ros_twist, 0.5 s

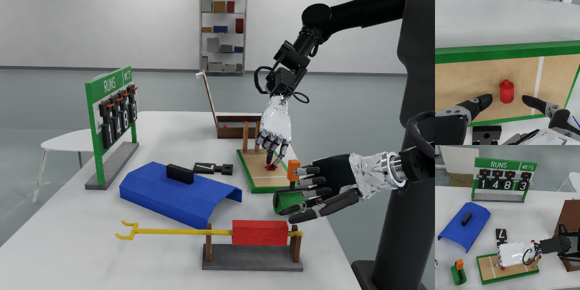R 367 44 34, 20 17 -96, -19 97 13, 33, tips 0 101 197, -1 165 206, -11 117 143, -31 122 144, -48 130 145. L 355 354 83, 79 32 -52, 9 -90 -42, 69, tips 25 85 198, 27 179 208, 31 119 145, 49 121 142, 66 128 140. Camera 427 808 370, 10 -93 -36, -99 -11 1

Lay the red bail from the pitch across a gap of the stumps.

right_twist: {linear: {x: 0.000, y: -0.001, z: -0.016}, angular: {x: 0.01, y: 0.01, z: 0.01}}
right_gripper: {position: 0.015}
right_thumb: {thumb_x: 0.000, thumb_y: 0.009, thumb_z: -0.001}
right_index: {index_x: -0.001, index_y: -0.012, index_z: -0.003}
right_middle: {middle_x: 0.000, middle_y: 0.000, middle_z: 0.000}
right_ring: {ring_x: 0.000, ring_y: 0.000, ring_z: 0.000}
right_little: {little_x: 0.000, little_y: 0.000, little_z: 0.000}
left_twist: {linear: {x: 0.000, y: 0.000, z: 0.000}, angular: {x: 0.00, y: 0.00, z: 0.00}}
left_gripper: {position: 0.072}
left_thumb: {thumb_x: 0.000, thumb_y: 0.000, thumb_z: 0.000}
left_index: {index_x: 0.000, index_y: 0.000, index_z: 0.000}
left_middle: {middle_x: 0.000, middle_y: 0.000, middle_z: 0.000}
left_ring: {ring_x: 0.000, ring_y: 0.000, ring_z: 0.000}
left_little: {little_x: 0.000, little_y: 0.000, little_z: 0.000}
